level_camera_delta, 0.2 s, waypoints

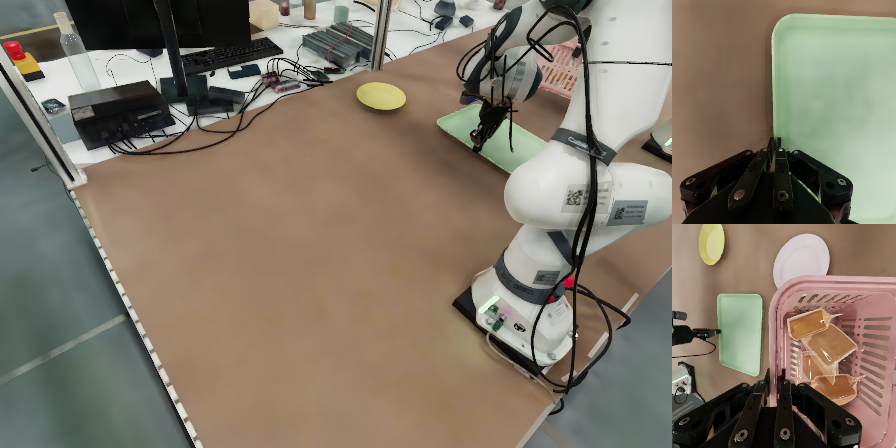R 862 533 1277, -23 92 -31, 66 38 65, 18. L 515 733 987, 1 100 1, 78 -2 63, 7. Camera 766, 6 76 65, 100 -8 0

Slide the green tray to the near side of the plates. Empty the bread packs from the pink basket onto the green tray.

R497485494502510507482 L508501507498498501493
